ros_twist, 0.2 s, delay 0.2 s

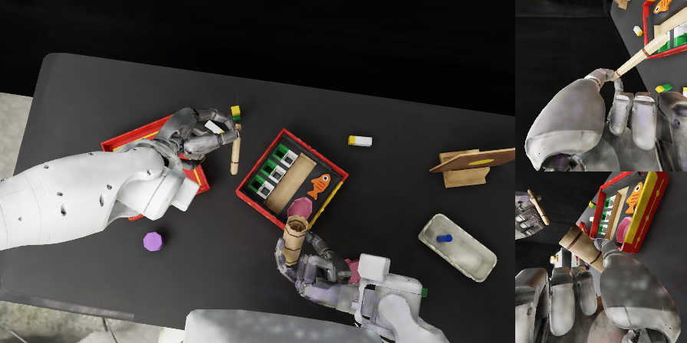R 309 -19 151, 81 55 -20, 49 -82 -29, 36, tips -51 -72 197, -49 -120 198, -26 -77 96, -8 -80 90, 10 -87 79. L 474 125 253, 28 -87 -41, 51 50 -70, 7, tips -41 88 188, -42 102 189, -25 79 99, -6 81 93, 14 87 84. Camera 257 46 1030, 19 3 -98, 18 -98 0

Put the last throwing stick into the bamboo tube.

right_twist: {linear: {x: 0.000, y: 0.000, z: 0.000}, angular: {x: 0.00, y: 0.00, z: 0.00}}
right_gripper: {position: 0.000}
right_thumb: {thumb_x: 0.000, thumb_y: 0.000, thumb_z: 0.000}
right_index: {index_x: 0.000, index_y: 0.000, index_z: 0.000}
right_middle: {middle_x: 0.000, middle_y: 0.000, middle_z: 0.000}
right_ring: {ring_x: 0.000, ring_y: 0.000, ring_z: 0.000}
right_little: {little_x: 0.000, little_y: 0.000, little_z: 0.000}
left_twist: {linear: {x: -0.082, y: -0.194, z: 0.029}, angular: {x: -0.41, y: -0.59, z: -0.54}}
left_gripper: {position: 0.000}
left_thumb: {thumb_x: 0.000, thumb_y: 0.000, thumb_z: 0.000}
left_index: {index_x: 0.000, index_y: 0.000, index_z: 0.000}
left_middle: {middle_x: 0.000, middle_y: 0.000, middle_z: 0.000}
left_ring: {ring_x: 0.000, ring_y: 0.000, ring_z: 0.000}
left_little: {little_x: 0.000, little_y: 0.000, little_z: 0.000}
